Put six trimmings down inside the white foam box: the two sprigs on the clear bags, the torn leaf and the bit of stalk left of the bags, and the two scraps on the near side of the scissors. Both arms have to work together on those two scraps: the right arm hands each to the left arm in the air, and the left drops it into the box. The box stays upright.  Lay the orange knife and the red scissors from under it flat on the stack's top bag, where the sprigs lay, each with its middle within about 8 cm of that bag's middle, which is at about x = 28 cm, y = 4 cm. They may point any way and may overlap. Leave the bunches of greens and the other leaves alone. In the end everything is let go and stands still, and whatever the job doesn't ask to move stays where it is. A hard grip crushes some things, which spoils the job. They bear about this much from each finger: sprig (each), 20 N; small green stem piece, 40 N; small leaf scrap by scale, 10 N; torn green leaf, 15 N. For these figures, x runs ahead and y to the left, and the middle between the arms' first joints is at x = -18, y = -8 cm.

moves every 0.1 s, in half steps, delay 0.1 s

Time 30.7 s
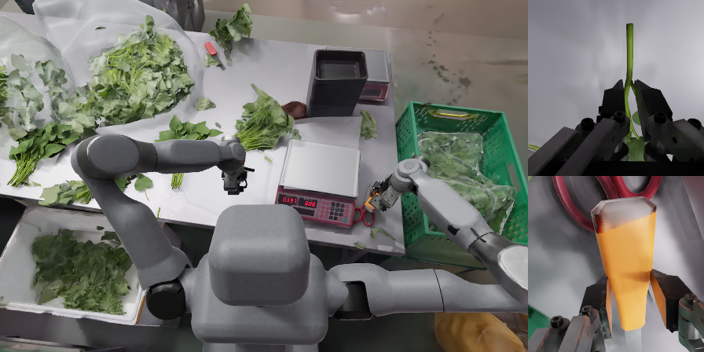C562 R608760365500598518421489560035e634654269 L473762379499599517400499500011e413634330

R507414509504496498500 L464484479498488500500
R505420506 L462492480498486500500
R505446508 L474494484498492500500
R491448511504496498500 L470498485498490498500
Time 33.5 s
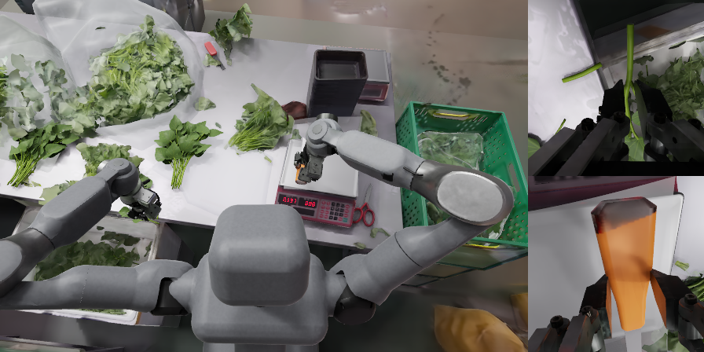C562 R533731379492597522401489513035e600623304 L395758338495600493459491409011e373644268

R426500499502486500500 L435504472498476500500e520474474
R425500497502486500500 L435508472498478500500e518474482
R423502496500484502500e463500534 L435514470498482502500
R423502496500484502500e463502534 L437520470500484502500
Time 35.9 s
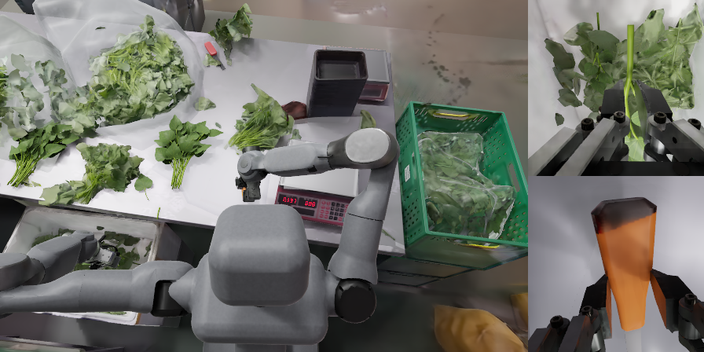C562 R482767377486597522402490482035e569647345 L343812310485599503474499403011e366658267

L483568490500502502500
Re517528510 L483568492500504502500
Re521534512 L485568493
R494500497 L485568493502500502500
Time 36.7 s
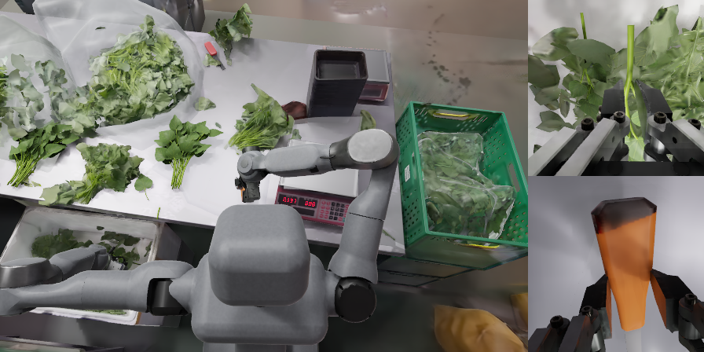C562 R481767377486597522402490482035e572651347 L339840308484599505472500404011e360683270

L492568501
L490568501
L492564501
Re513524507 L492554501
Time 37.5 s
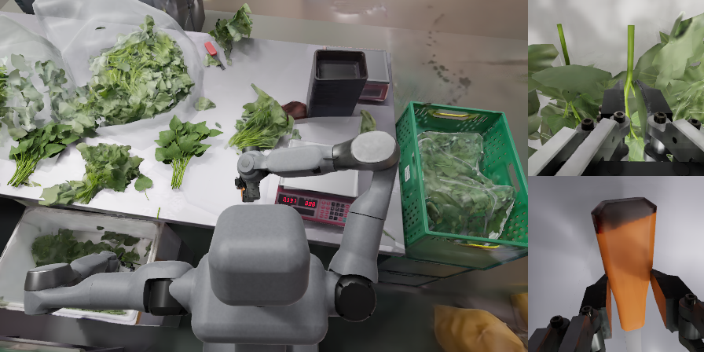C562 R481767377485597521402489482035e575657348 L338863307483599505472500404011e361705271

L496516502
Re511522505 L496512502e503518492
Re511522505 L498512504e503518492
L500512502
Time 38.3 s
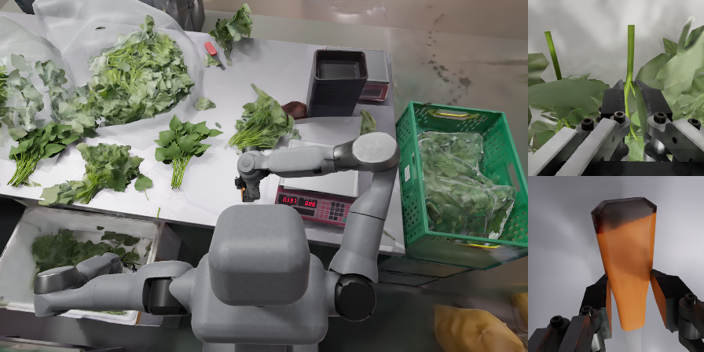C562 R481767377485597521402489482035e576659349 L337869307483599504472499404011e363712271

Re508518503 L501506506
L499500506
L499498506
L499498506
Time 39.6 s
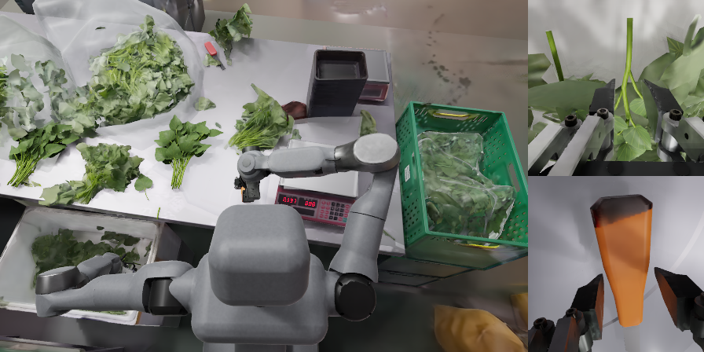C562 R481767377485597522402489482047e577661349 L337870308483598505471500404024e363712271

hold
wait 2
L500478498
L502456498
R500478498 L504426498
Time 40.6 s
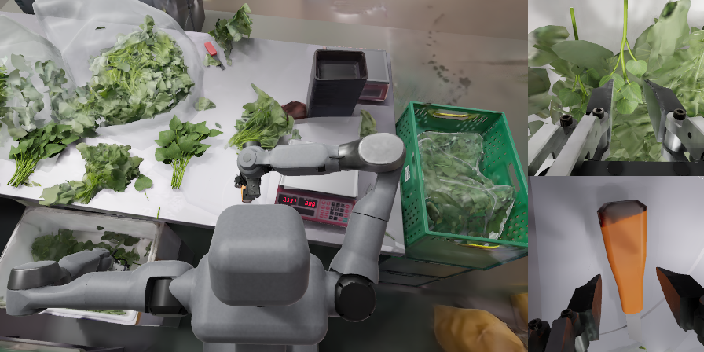C562 R483758375488597519401490487049e579657347 L336847308483598505472500404026e360689271

R511416509498536500500 L520390500
R517424508496538498500 L524392502498504498500
R517428508496536498500 L529392505
R519444508496530500506e497450472 L531410509500506498500e530404517
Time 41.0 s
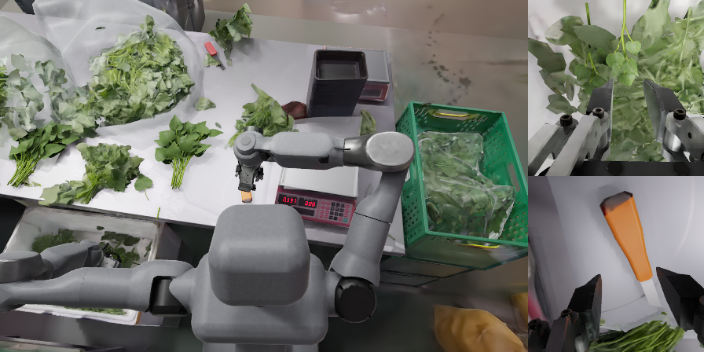C562 R487743375494598517401492513049e579650344 L338823308483598505471499404026e363667271

R521460506498524500506e499450470 L529428511500506500500e530422519
R531468509500524498505 L531436505498506498500
R520480504498516498500 L521458506
R525486506496516500500e508472477 L521458510500504500500
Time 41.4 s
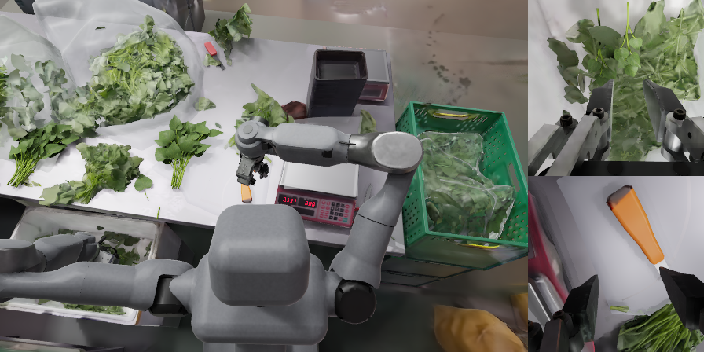C562 R491736375497599515405493530055e580642339 L342808310483598505468499405026e369650273

R534488503494522503500e513468473 L529446513500506500500
R545482508498524500500 L530434519502508500500
R529488505498516500500 L523458512
R528494501496514500500 L525460514500506498500
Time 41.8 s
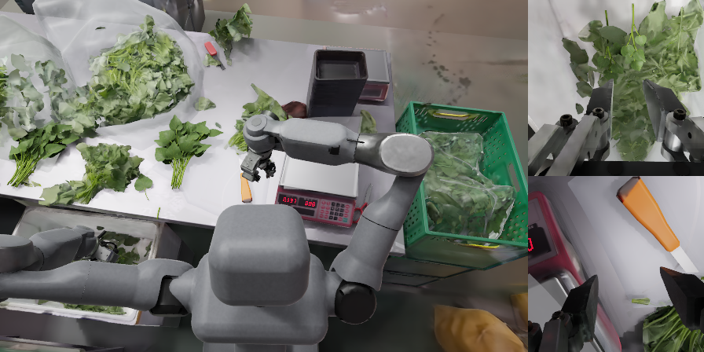C562 R498734376498599512410493543055e583638335 L346797313483598506464500407026e374641272

R538498500494520503500e518478474 L534448517500508498500
R546496501494524503500e521472466 L533436525500508500500
R537494504500514500500 L525462514
R532496503498514500500 L526462518502508500500
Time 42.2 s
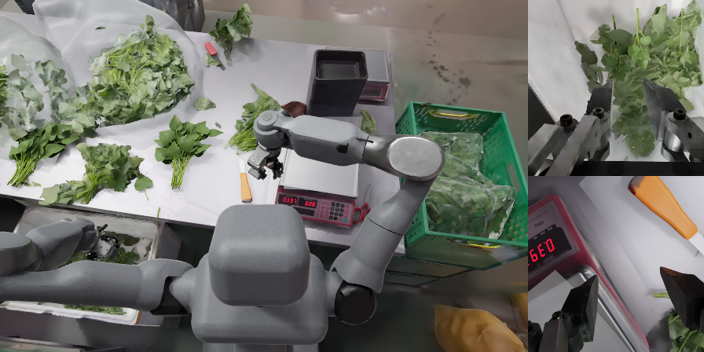C562 R505734375498600508416494555055e586636331 L352787316484598506460499408026e380633271

R538498498494520501500 L534450521500510500500e536460498
R546498499494524503500e522484474 L535440529500510500500e542456498
R530496501496514502500e510478475 L526464518500508500500
R537494504498516500500 L526466522500510500500
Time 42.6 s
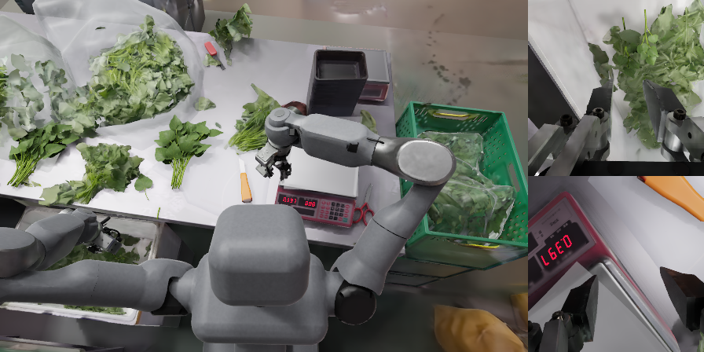C562 R512734375497600504424495565055e591635328 L357777320484598507455499411026e387626270

R542496502494522503500 L533458533500514500500
R548496499494524503500 L532452541502514502500
R556496498492528503500e527490469 L534458541502516502522
R566496497490534503500e530488463 L537460547502518500522
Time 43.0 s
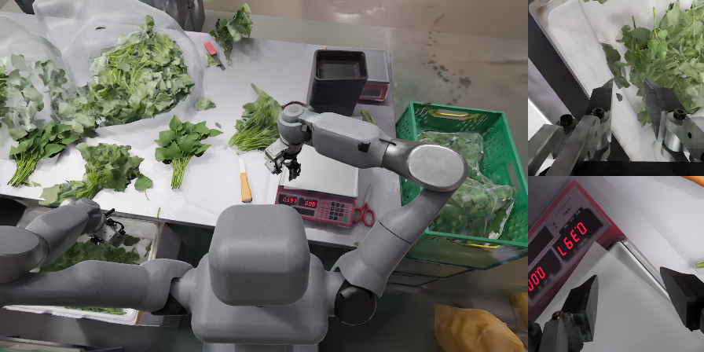C562 R521734375496600500435497576055e596635324 L363769326484598509448499415029e391622269

R575496503492538503500 L535462553502520500516
R572496499492538505500 L532466557502520502505
R568496495493538507500 L530472561502522504500
R566498493495538507500e537496452 L530478561502524504500
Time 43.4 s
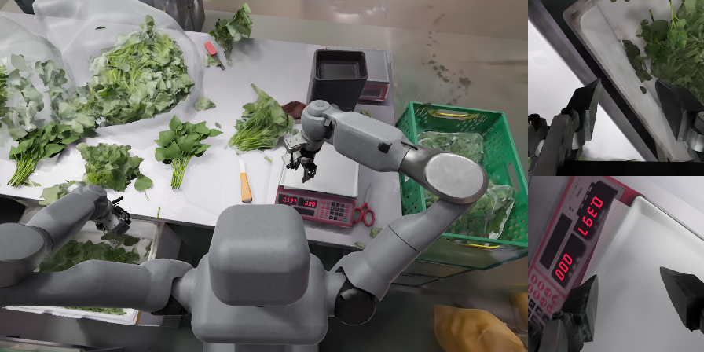C562 R535734374492600495457501590055e604635316 L369761337485598513436500423048e394620269

R561498492497538506500e531490449 L528484563502524502500
R563496492496538504500 L529490565502524502500
R557496490497538506500 L527494566502524502500
R553496489499538506500 L527498566502524502500
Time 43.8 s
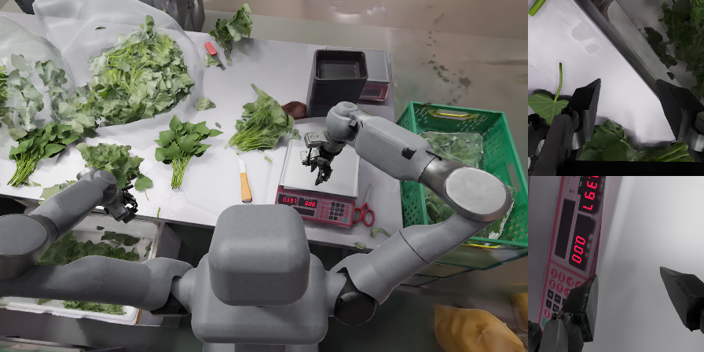C562 R548734372486599494483503599055e611635307 L375758350486598517424500435048e392621274

R547496489501536506500e524492441 L523500566502524502500
R541496488501536508500e518486438 L522500564502522502500
R547496489503538506500 L520500556502518502500
R545496487503538506500 L519502548502518502500
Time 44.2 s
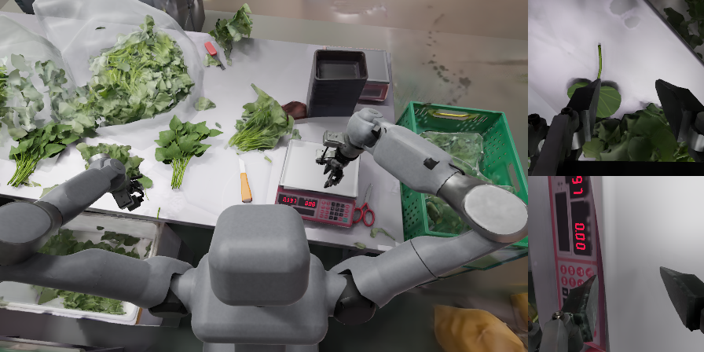C562 R558734370480598499510504599055e618636296 L380758363487597520414499448048e390624280

R539496486503538508500e520500438 L514502539502514502500
R537496488503538508500e510492439 L511502531502510500500
R545496487500538504500 L508502521500508500500
R541496488501538506500 L505502514
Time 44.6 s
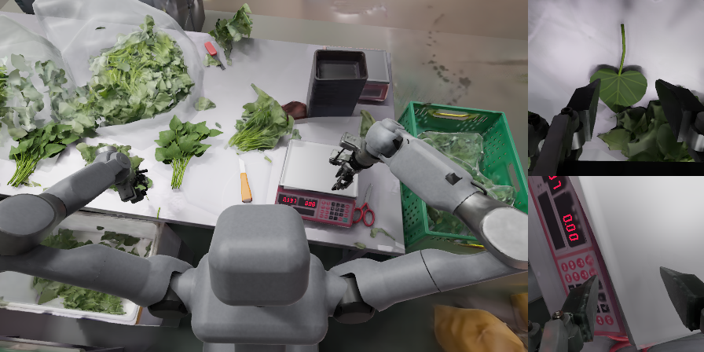C562 R566734367476597506538504593055e622636284 L382758371488597523410499456048e388626285

R541496490503538506500 L505502506
R547496487503538506500
R547496485503536506500
R545498487500538504500e467462449 Le513490509
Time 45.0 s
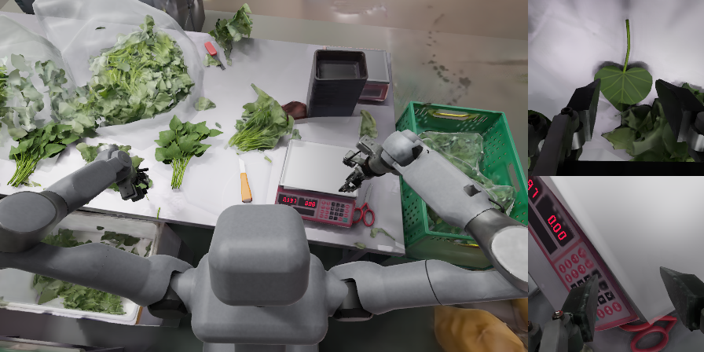C562 R574734364473595514561506579055e620632273 L383758372488597523410499457048e389626286

R545498487500538504500e463460453 Le515488509
R549498487502538504500 L498502496
R545498485503538506500
R543496486501536506500e462468462
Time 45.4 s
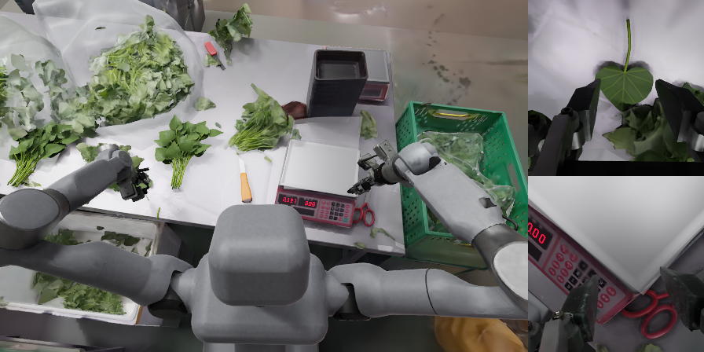C562 R582734362474594522580509559055e615627264 L383758372488597523409499458048e390625287

R547496485501538506500e449458469
R553498485500538504500 Le515488509
R549502483500538504500 Le517488510
R545502485503538506500e446462485
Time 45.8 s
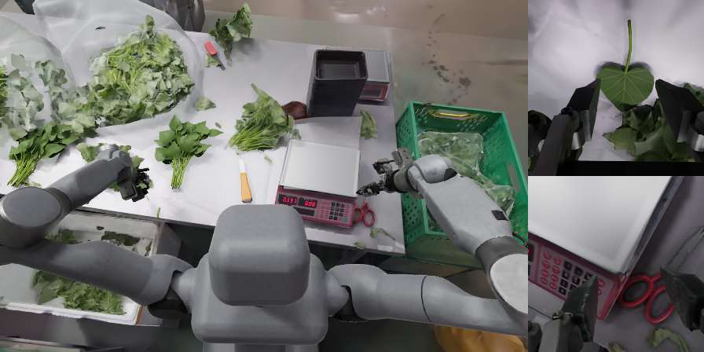C562 R591734359476593529593513535055e608621258 L383758372489597523409499458048e391624288

R539512486502538504500e436452500
R545524484500538500500
R533536485502536502500
R527542489504538504500e464474526
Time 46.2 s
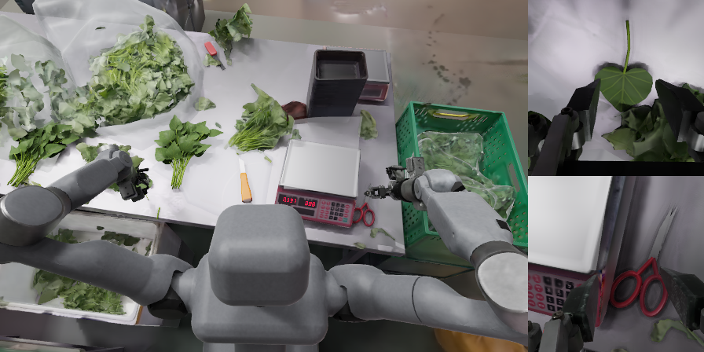C562 R599737357482591538598515509055e600616257 L383758372488597523409499457048e392624288

R517544488504534504500e466474538 Le515490509
R521548484500530498500 Le517490508
R509534489498520500500
R503526494500514502500
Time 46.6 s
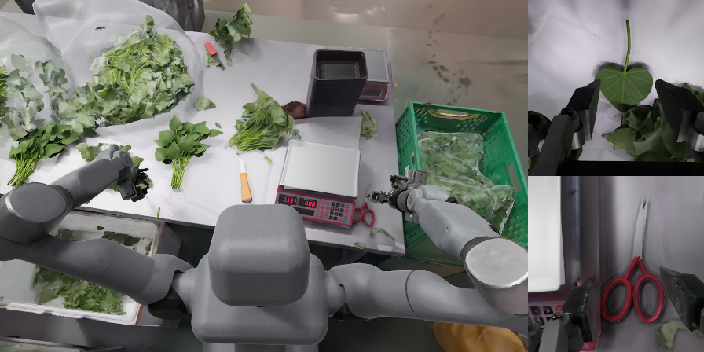C562 R603745356491589544598517486055e596613261 L383758372488597523409499458048e393623289

R506522499502514502500
R503522494500514502500
R502514496500510500500
R502512498500506500500 Le515490509
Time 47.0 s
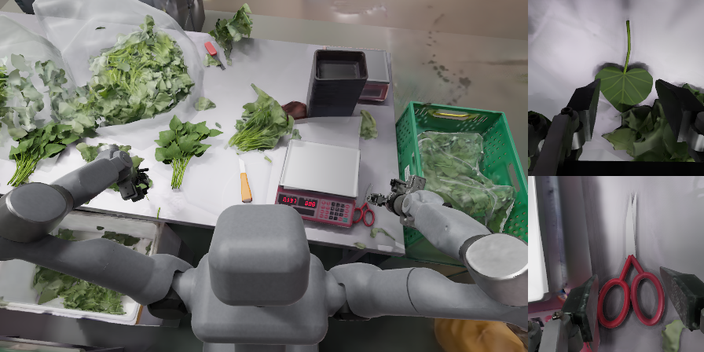C562 R604749355495589545596518477055e597613263 L383758372488597523409499457048e394623289

R502510500502506500500 Le515490509
R502512500502508500500
R500512498500508502500
R500510498500506502500e519512492
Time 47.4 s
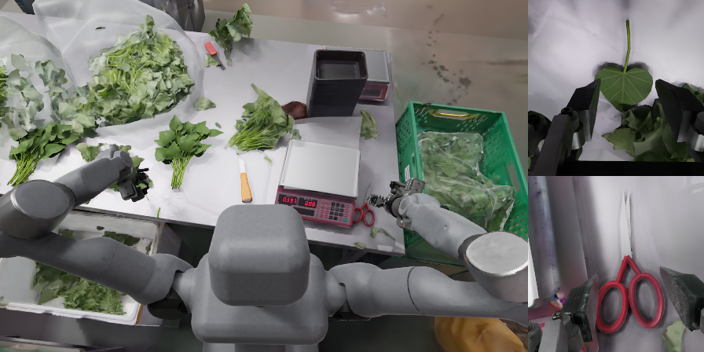C562 R605752355497588547594518472055e599614264 L383758372488597523409499458048e395622290

R504508500502506500500e521514488
hold
Le511494505
Le509494505
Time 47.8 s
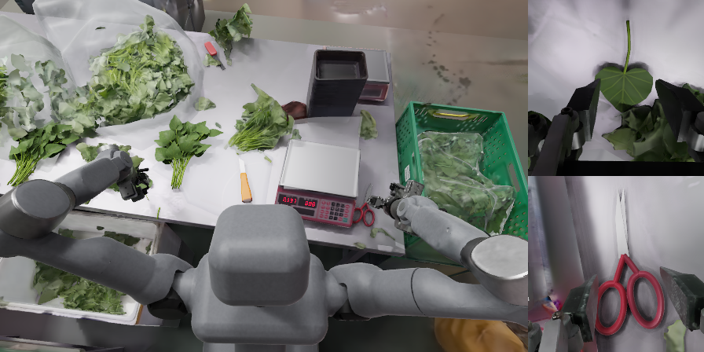C562 R605753354499588547593518469055e601616263 L383758372488597523409499457048e395621290

hold
hold
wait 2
R499518510500500500495 L498516500500502500495
R500538518500500500495 L498532498502502500495
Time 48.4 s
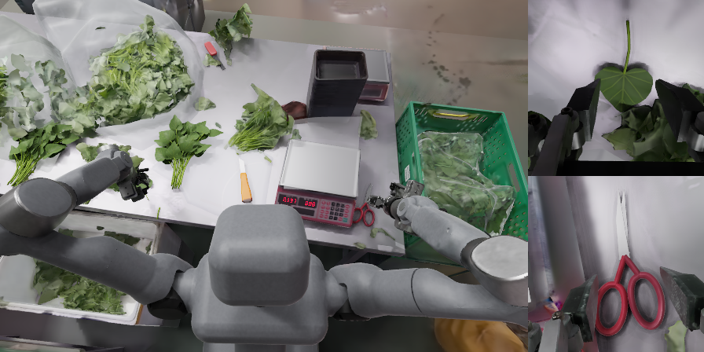C562 R605754355499588547593518469055e602616264 L383758372488597523409499458048e396621291

R498552522498498502493 L500540496500500500493
R498552522498498502493 L501536494498500500493
R500536516498498500493e541534524 L502522498500502500493
R499530512498498500493e534530515 L502518502500502500493
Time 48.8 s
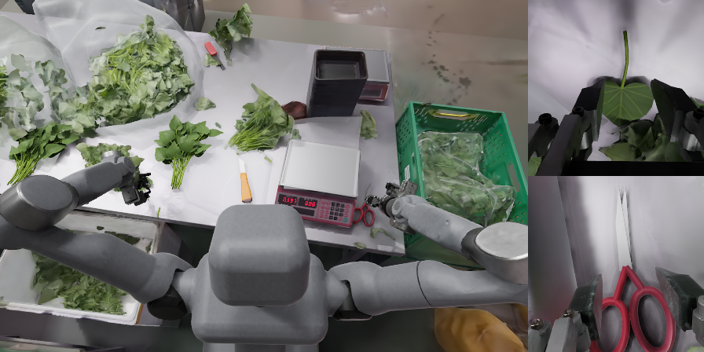C562 R605762359498588547593518469047e610622272 L382765371488597523409499458039e394624294

R497526514500500500493 L502518502500502498493
R499522512500500500493 L502516502500502500493
R499518508500498500493 L498510504502500500493
R501516508500500500493 L500510504500500500493
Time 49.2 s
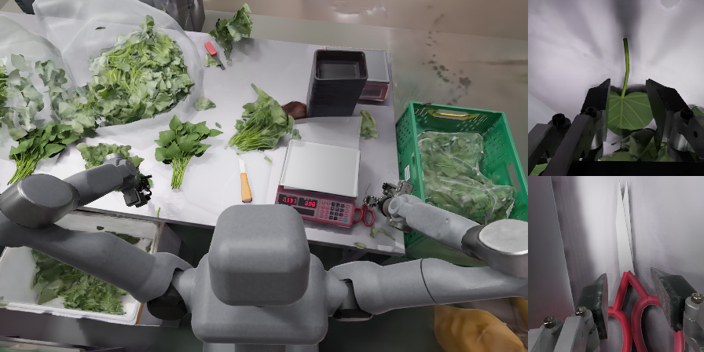C562 R605767361498588547593519469038e615627274 L382768371488597523409499459030e392626296

R501514506500500500493e519520504 L500510504500500500493
R501508506500500500493e516516498 L501506506500500500495
R499506506500500500494 L500506504
R499508508 L501508506
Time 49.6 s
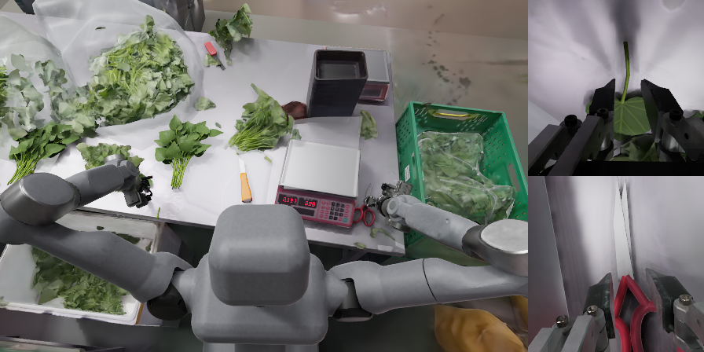C562 R605769362498588547593518469030e618630275 L382770371488597523409499458023e392627297

R501510506 L501508506
R500508504 L501506506
R500506504 L499506506
R500504504500498500495 L498504504502502500495
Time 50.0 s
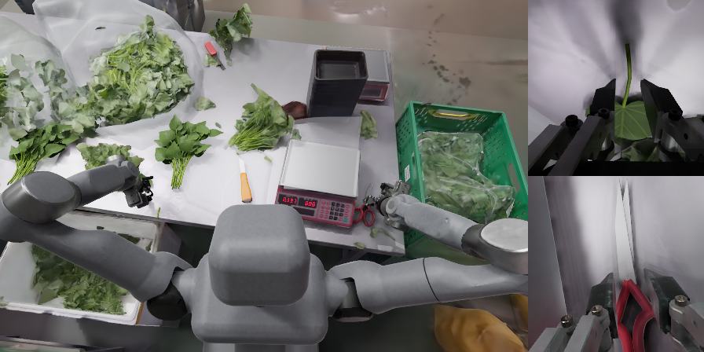C562 R605771363498588547593519469028e619631276 L382772372489597523409499458022e391628299

R502502502500498500495e506506495 L500500504502502500495
R500500500500500500493e506506495 L502500500500500500493
R500500500500500500493 L502500500500500500493
R500500500500500500493 L502498502500500500493
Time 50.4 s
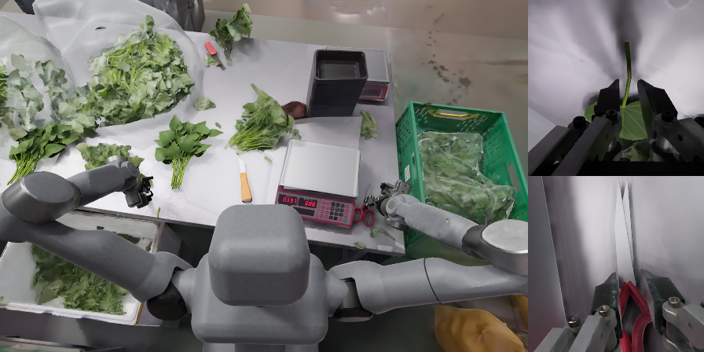C562 R605771363498588547593518469021e620632276 L382772372489597523409499459015e391628299

R500500500500500500493 L500498502500500500495
R500500500500500500493
R500500500500500500494
R500500500500500500494
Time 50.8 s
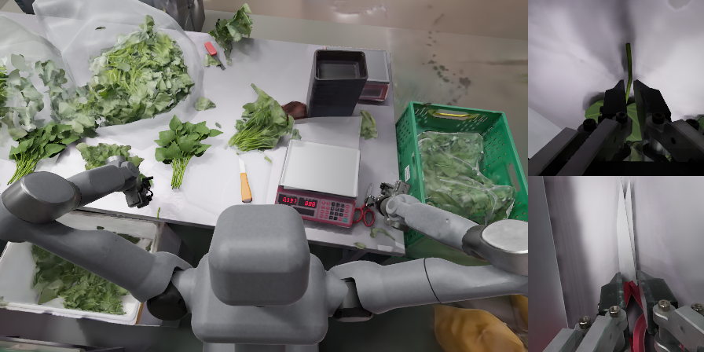C562 R605771363498588547593519469015e620632276 L382772372489597523409499459010e391628299

R500500500500500500495
R500500500500500500495
R500500500500500500506
hold
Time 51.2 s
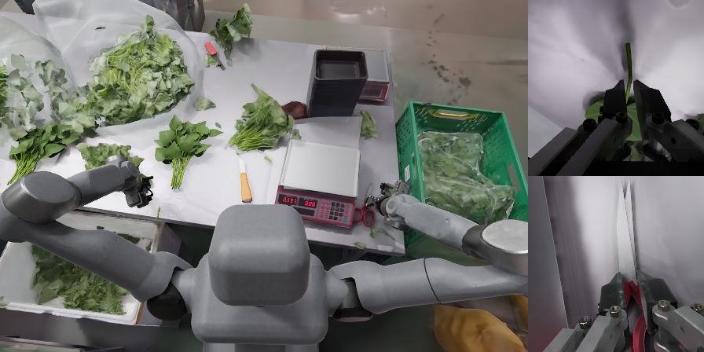C562 R605771363498588547593519469015e620632276 L382772372489597523409499459010e391628299

hold
hold
R500496500500488500500 L500480498
R500490500500476500500 L500458496
R508490503500470498500 L492442485500496500500
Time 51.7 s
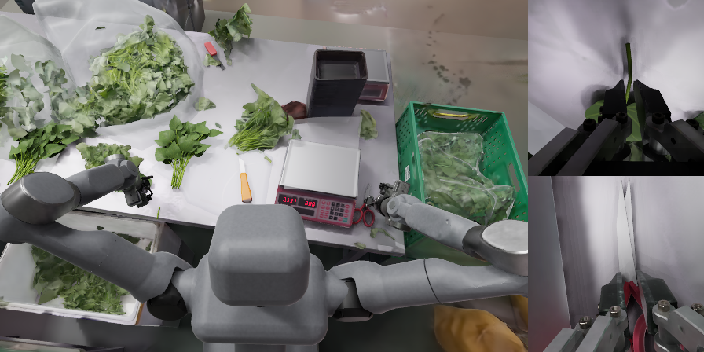C562 R604771363494588547595519476015e620632276 L382770372489597523409499459010e392627297

R511494505500468498500 L489438469500492500500
R510496503500480500500 L489456475500494500500
R508498499500478500500 L486476461500488498500
R504498498500466500500 L480484442498478498500
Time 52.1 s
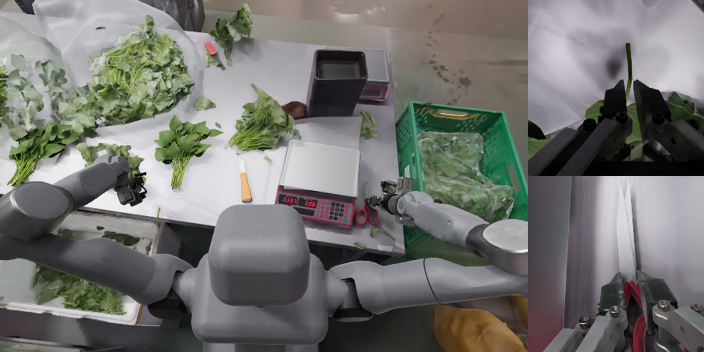C562 R605770364485588545598519496015e619631276 L380759367488597522411500454010e396621288

R508490501500466500500 L477490430498474498500
R508482503500470500500 L477496430498474498500
R504456504500484498500 L478502436496476496500
R502434504 L481502446498478498500
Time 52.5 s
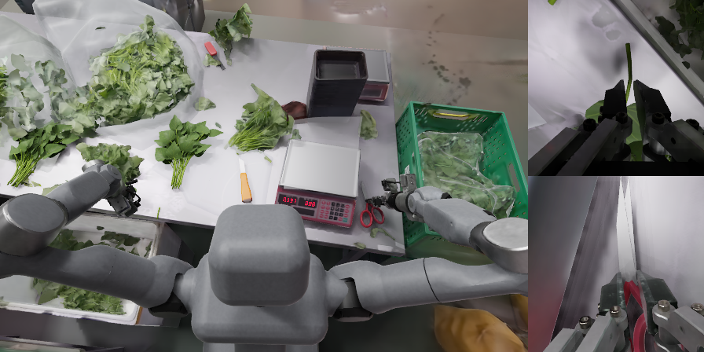C562 R605767364475588539596519519015e618630276 L376757354486597518421500439010e398617281

R499424506502498500500 L483504451498480498500
R496426504 L483508453498482498500
R500424504 L482510456498482498500
R499422506 L482510456498482498500
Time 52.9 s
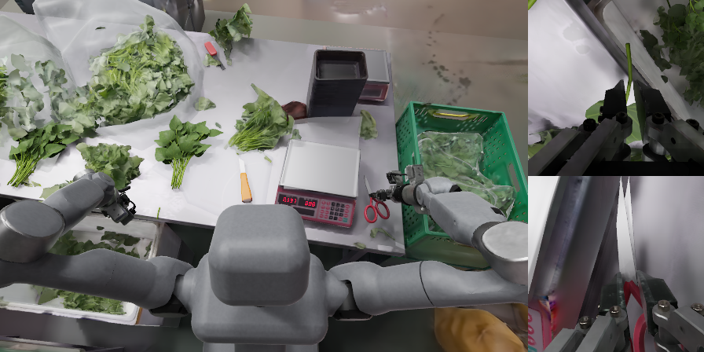C562 R604753364474588539596519520015e611623271 L373758345485598515430500429010e400616277

R501446506 L487506469500490500500e494502484
R485452510504496498500e459470494 L483514468500488500500e490506485
R467444509504494498500e449464497 L480522458498482498500
R471452509502494498500 L482522460498484498500
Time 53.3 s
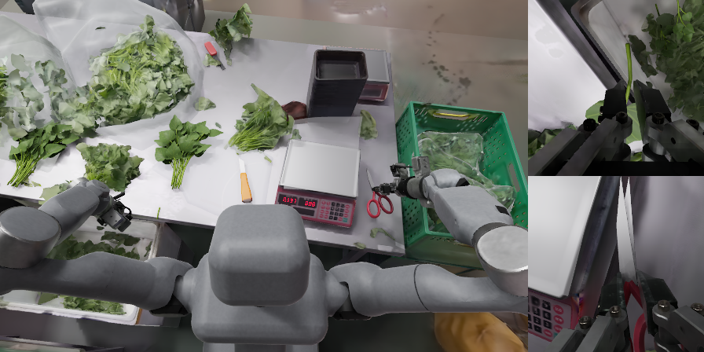C562 R602741365474588540596519521015e604618267 L369760338484598513437500422010e399616275

R459468510502494500500 L478528460498484498500
R443474516506492499500 L471538455498480498500
R429482515506490497500e465478510 L467550453498478498500
R425492515506490497500e464478518 L466554457498480498500
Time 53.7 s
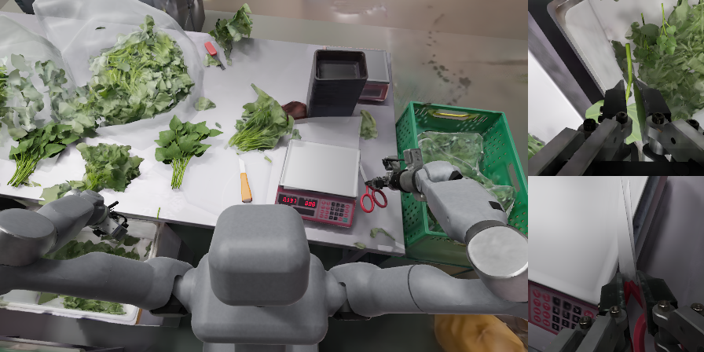C562 R593734367473587541595517526015e598614266 L364767330484598510448500415010e396619275

R429504513504490498500 L466558463498484498500
R427508511504490500500 L465560469500486498500
R425508513504488500500 L467564475500488498500
R425508512504488498500 L466564479498490500500
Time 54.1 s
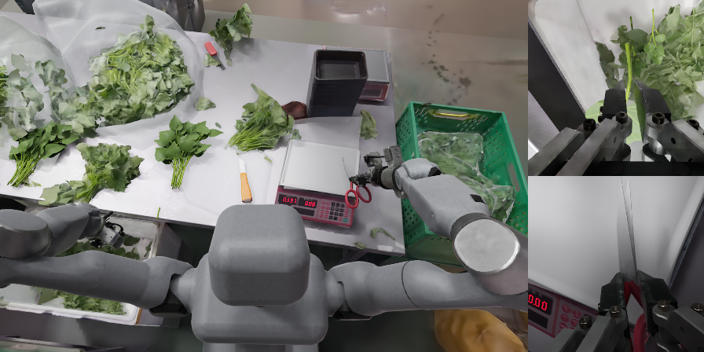C562 R579734371471586543593515533015e594611270 L358778324484598508458500409010e388625278

R425506513504490498500 L466564483498492500500
R425508513504490500500 L468566485500492500500
R425508513504488500500 L468566485500492500500
R425508512504488498500 L471566487498494500500
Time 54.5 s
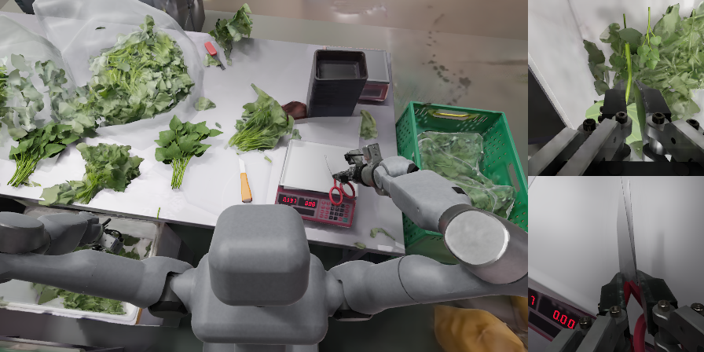C562 R565735374470584544591512539015e592610274 L352792321484599506463500407010e379636281

R425508512504490498500 L469566489500494502500
R425510512504490500500 L473568493500494502500
R425510512504488500500 L477570492
R425508510502488498500 L477568494500496500500
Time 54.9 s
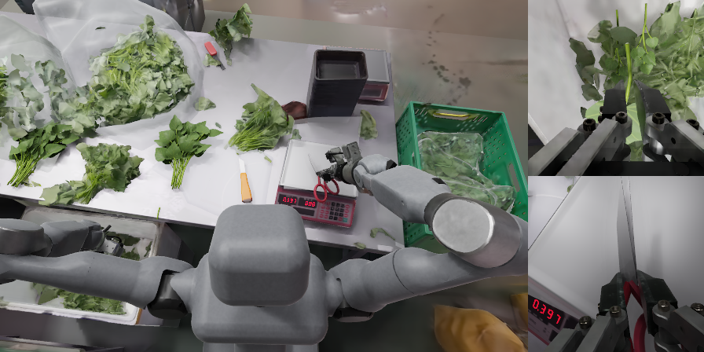C562 R550736378468583545588510546015e589610281 L346805319483598505467500406010e371648282

R425508510502488498500 L477568494
R425506510502488500500 L480570496500496500500
R427506509500490500500 L483570496
R427506511500490498500 L484570498500496502500
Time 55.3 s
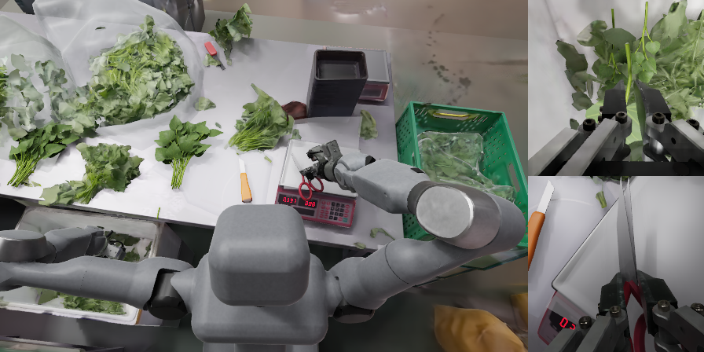C562 R536737380465583544585509552015e585609289 L343820318484599505469499405010e365662280

R425504510500488498500e488508543 L486570499
R425504510498488500500e496512543 L490570501
R422504508498488502500 L492570501
R424504508498488500500 L494572501
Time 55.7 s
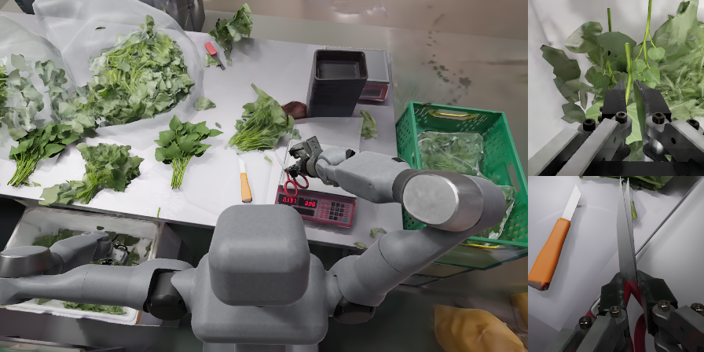C562 R521738382462583541581508558015e581610297 L341834318483598504470499405010e361679275

R424504504496488498500e493516547 L494572501
R424504506496488498500e503522550 L494570505
R418500504494488503500 L495566507
R420500504494488501500 L495564507
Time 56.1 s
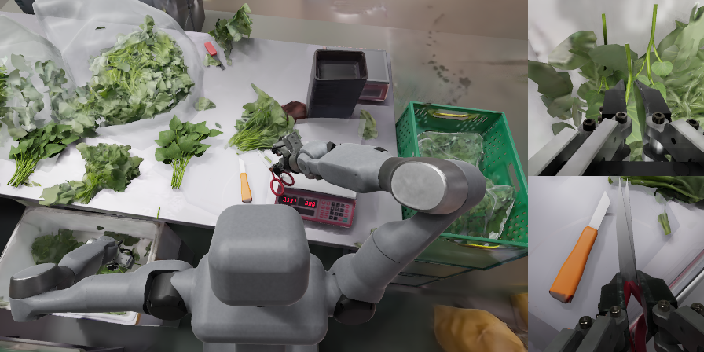C562 R507738383460585536576509564015e579613305 L340849317483598504470499405010e360698268

R422500504494488501500e489524551 L494556505
R424502504494488501500e499530554 L494550505
R420502502492490503500 L494540501
R420502502492490501500 L498534498
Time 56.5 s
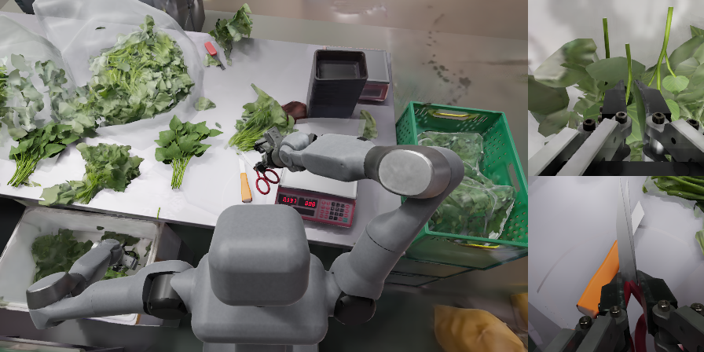C562 R493738384458586529571512569015e575617314 L340860318483598505471499404010e363711264

R422506502494490501500e475530551 L498524498
R424508504494492501500e483538556 L500516498
R422516500492498503500 L500508500
R424522502492502503500 L502504500
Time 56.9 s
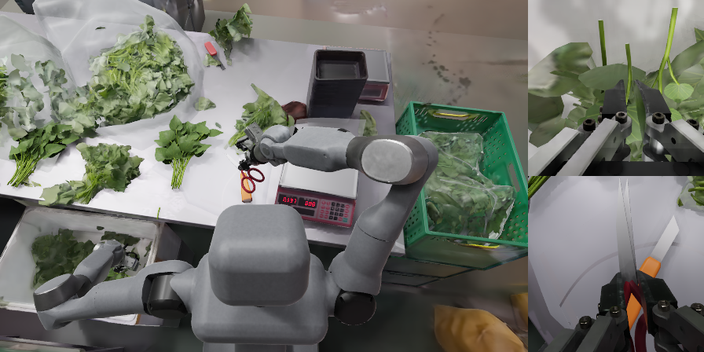C562 R478740385457588522568515572015e569622324 L339864318483598504471499404010e364716264

R432534501494506501500e467542554 L504504500
R438542502496512500500e476552559 L504504498
R445556493494522503500 L504502498
R455564494496528502500
